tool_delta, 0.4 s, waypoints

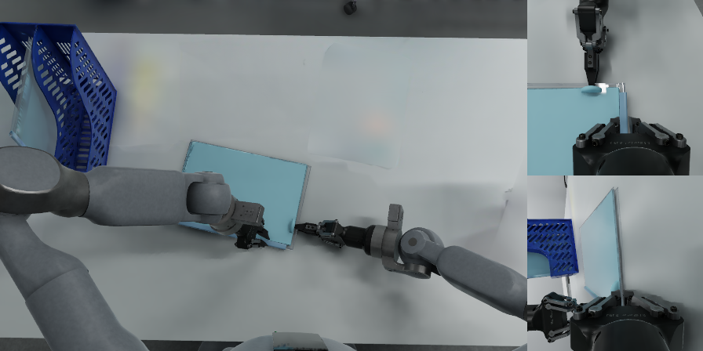R 82 1239 254, -88 39 25, 36 92 -18, 5. L 7 1227 216, 41 90 -12, -23 -2 -97, 15. Camera 1249, 0 96 30, 100 0 0

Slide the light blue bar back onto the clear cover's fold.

R500500500500500500495 L510500505500500500485
